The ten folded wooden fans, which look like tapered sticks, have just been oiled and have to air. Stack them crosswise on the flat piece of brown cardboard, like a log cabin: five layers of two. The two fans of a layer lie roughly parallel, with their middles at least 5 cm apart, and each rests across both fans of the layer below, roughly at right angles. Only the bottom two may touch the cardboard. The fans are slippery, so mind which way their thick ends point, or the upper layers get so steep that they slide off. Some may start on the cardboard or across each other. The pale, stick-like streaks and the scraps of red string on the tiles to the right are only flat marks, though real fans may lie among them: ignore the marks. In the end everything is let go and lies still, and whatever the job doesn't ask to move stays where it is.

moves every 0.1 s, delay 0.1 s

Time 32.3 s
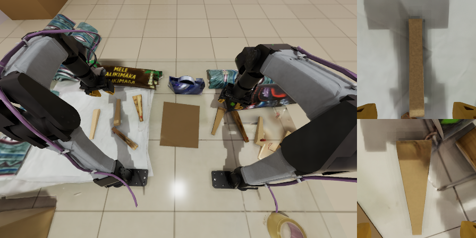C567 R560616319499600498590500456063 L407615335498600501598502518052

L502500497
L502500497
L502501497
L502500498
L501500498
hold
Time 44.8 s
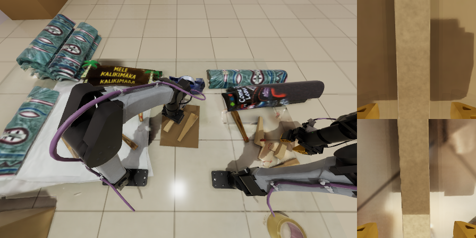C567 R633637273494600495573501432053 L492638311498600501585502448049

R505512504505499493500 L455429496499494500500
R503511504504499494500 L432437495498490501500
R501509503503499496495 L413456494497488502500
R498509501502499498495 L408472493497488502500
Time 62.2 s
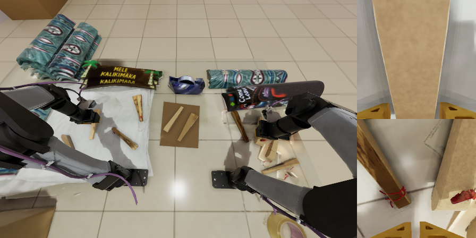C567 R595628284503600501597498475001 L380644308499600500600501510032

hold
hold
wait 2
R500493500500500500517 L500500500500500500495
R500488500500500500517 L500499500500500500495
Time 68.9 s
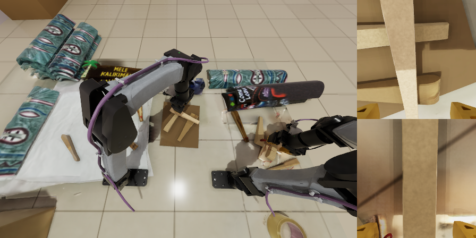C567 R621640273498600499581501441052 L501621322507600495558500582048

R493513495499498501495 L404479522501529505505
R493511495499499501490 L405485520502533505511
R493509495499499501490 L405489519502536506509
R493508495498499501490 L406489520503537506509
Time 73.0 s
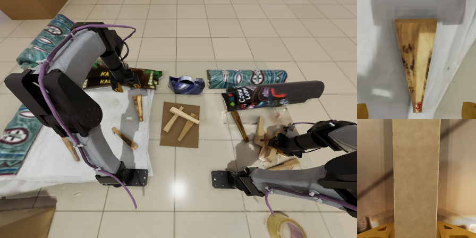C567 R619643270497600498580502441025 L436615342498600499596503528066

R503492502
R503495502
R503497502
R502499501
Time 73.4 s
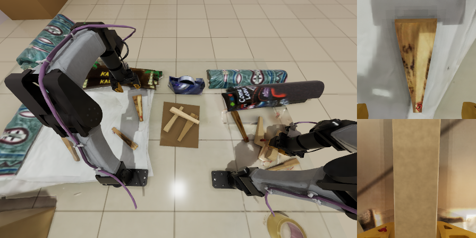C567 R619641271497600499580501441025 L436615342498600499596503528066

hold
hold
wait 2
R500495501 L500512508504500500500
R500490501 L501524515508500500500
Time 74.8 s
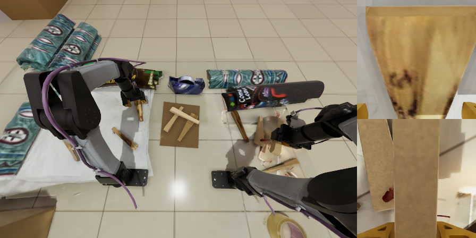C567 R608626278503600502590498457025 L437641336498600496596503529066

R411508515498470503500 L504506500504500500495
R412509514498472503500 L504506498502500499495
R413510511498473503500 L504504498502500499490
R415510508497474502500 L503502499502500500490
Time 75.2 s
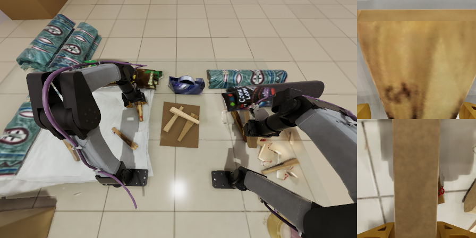C567 R579626287502600504600498498025 L437643336498600497596503529060

R417510506498474502500 L503502498502500500490
R418509506498475502500 L503501497501500500494
R420509509498475501500 L503501497
R418508514500475501500 L504500497
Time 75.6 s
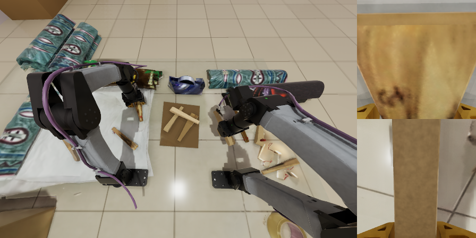C567 R551626290500600502593499536025 L437644337498600498595503530048

R416506515502474502500 L503499498
R415506514502473503500 L503498499
R416508513502473503500 L503498499
R417509511502473503500 L502498499
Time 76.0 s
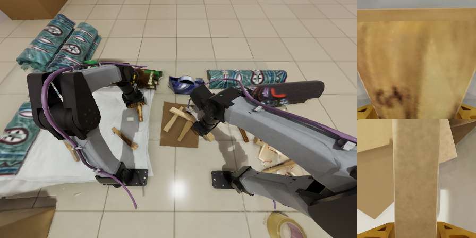C567 R524626294499600503576499565025 L437644336498600498595503530048

R430515507501476503500 L501498499
R442520506501479503500 L500498499
R465525504500487502500 L499498500
R478527504500492502500 L499498500
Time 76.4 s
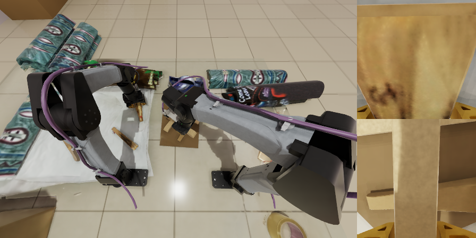C567 R503628296497600504558499582025 L437644336498600498596503530048

R488525503500495502500
R492525501499497501500 L499498500
R495527498498497500500
R498529495497498498500
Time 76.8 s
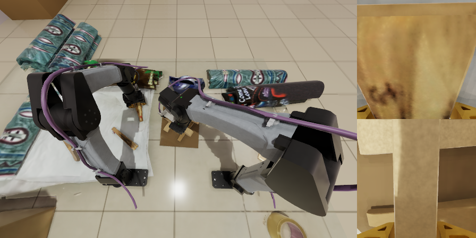C567 R500630297495600506555498584025 L437644336498600498596503530048

R499527494496498498500
R499525494496498498500
R498523495497498499500
R499522495497498499500
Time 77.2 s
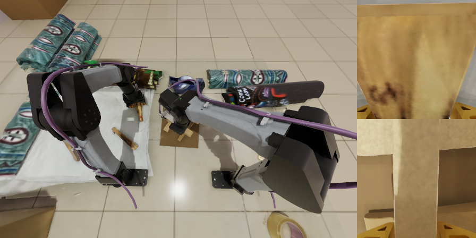C567 R500632297495600505555498584025 L437644336498600499596502530048

R499522495497498499500
R499521495497498499500
R499520495497498499500
R499520495497498498500
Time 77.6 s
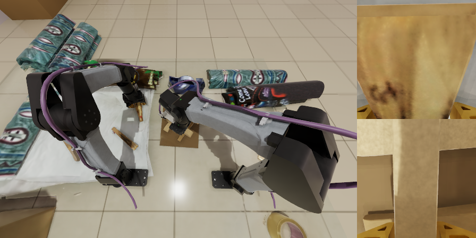C567 R500634297495600505555498584025 L437644336498600499596502530048

R499517495497498499500
R498510497
R498503498
R497500499
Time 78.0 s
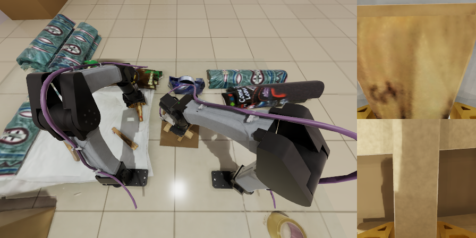C567 R500638296497600503553499585025 L437644336498600499596502530048

R498499499
hold
hold
hold
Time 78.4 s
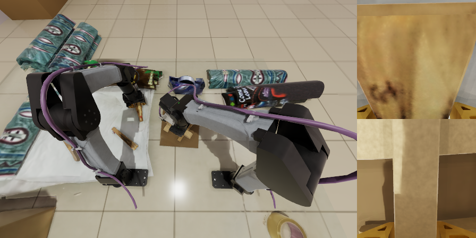C567 R500638296496600503553500585025 L437644336498600499596503530048

hold
R500499500500500499525 L500500500501501500495
R500499500500500500525 L500499501501501500495
R500494501500500500516 L500499500501500500492
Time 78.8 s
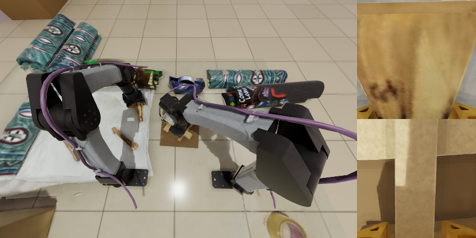C567 R499638296496600503553500585042 L437644336498600499596503530045

R500489501 L500501500500500500492
R501471501 L500501500500501500492
R501454501 L500501500500501500495
R510440503500503500500 L500496500500500500506
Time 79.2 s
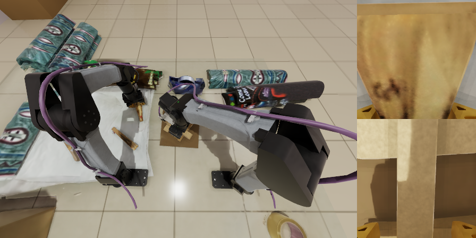C567 R499634297496600503553500585050 L437643336498600499596502529042

R521433502500506499500 L500490500
R547442503499512498500 L501472500
R568454507498517498500 L501454500
R586471509497522497500 L512445498501505500500
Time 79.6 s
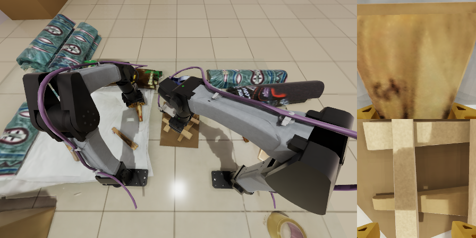C567 R503620300495600504558500582050 L437641335498600498596503529042

R592483509497523496500 L522445492500510500500
R593492506496523496500 L546465479497520500500
R591494507496522497500 L565483471494528500500
R589493507497522497500 L578496466493535501500
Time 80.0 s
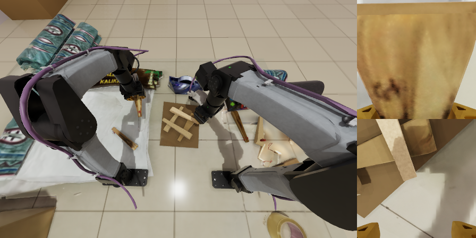C567 R532616306498600502579500562050 L446625335498600503598501518042

R588493507498521498500 L582502463494537501500
R586492506498521498500 L581503463494538501500
R584492507497520498500 L578502464495537501500
R572492508497517498500 L568505472497532501500
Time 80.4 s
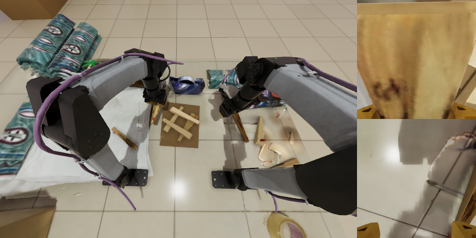C567 R562616310499600501593501537050 L475624323497600499597502476042

R561494509497514498500 L560510481498527501500
R540496503497508498500 L538520491498517501500
R524495498497505499500 L521528497497510502500
R512494495497502499500 L508528502497504502500
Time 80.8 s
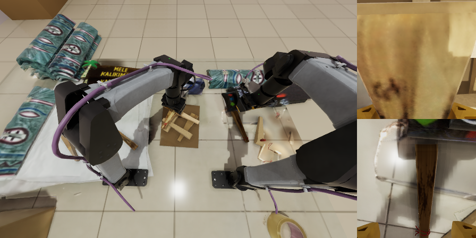C567 R580616314499600500598501521050 L494624314497600500586502449042

R507494495497501499500 L504528503498502501500
R506495495497501499500 L502528503
R506496494498501498500 L502527502
R506495494 L503523503498501501500
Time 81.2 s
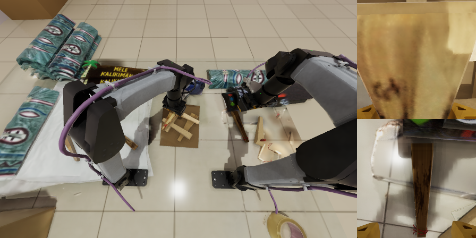C567 R580615314499600500598501521050 L493627314497600499586502448042

R506495495 L503522503
R505495495 L503520503
R504496497 L503519503
R503497498 L503518503
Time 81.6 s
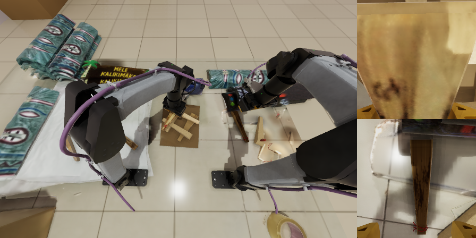C567 R581615313499600499598501520050 L493629314497600499585502448042

R502498499 L503518503
R501498500 L502518503
L502515502
L501509501
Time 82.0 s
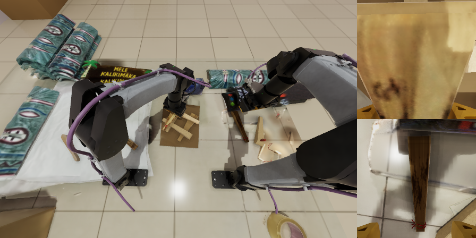C567 R582615313500600498598501520050 L494632314496600498585503448042

L502503501
hold
hold
hold
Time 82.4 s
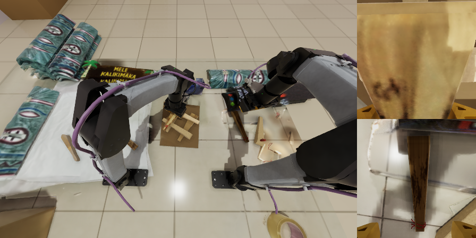C567 R582615313500600498598500520050 L494633315496600498585502447042

hold
hold
R503511506504500500500 L500500499499500500523
R505523512507500499500 L499499499499500500523
R508541505507500499500 L499494500499500501514
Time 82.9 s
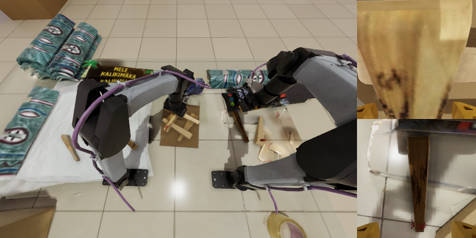C567 R582615313500600499598500520050 L494633315496600498585502447058

R509552495506499499500 L500489500
R509552489504499499500 L499471499
R508545490505498499500 L498454499
R506535496505498499500 L487446494499497501500
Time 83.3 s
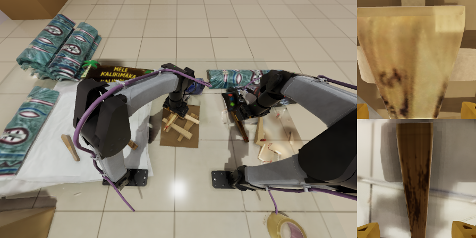C567 R584632307500600497598501520050 L495629316497600499585502447065

R504529499504499499500 L476446488498495502500
R502523502504499499500 L451460478497489502500
R501522501 L432465476499483501500
R500522497500499501495 L415473473501478500495
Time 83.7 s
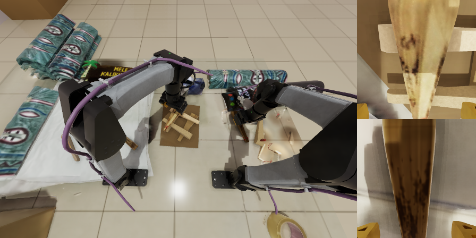C567 R585638306500600499598500521050 L489620314496600497587502451065

R499521495498500501495 L411481472501476500495
R499518495498500501490 L412487474502476500490
R498518494497500501490 L415490477503476500490
R498517494497500502490 L417491479504478500490
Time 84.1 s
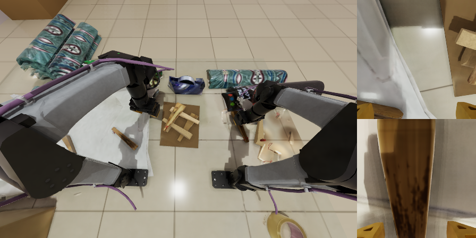C567 R585639307501600501598499521040 L459616306497600494597502477055

R498517494497500502494 L418492480505479500492
R498516494497500502500 L418492480505480501495
R498516494497500501500 L417493480505481501500
R498513494 L417493479505482502500
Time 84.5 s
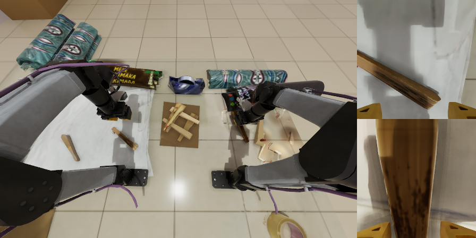C567 R585641306501600500598499521033 L431615300500600494600501506045

R499507497 L417494478505483502500
R499502500 L418494478504484503500
L417494479504484503500
L414493483503484504500
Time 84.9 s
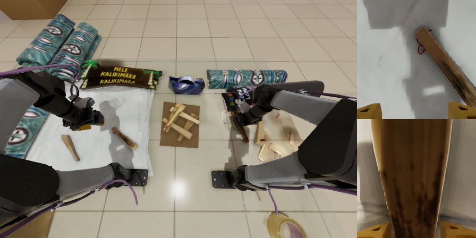C567 R585643305500600498598500521033 L404616292502600495595500532045

L412493484503483505500
L412492483503483505500
L413492481502482505500
L424492482502484504500
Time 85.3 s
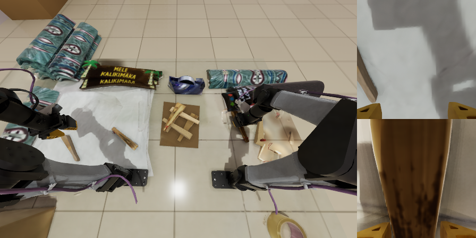C567 R585644305500600498598500521033 L375616286502600497585500553045

L437493483501486503500
L462493487500491501500
L481493490499494500500
L497493492498497499500
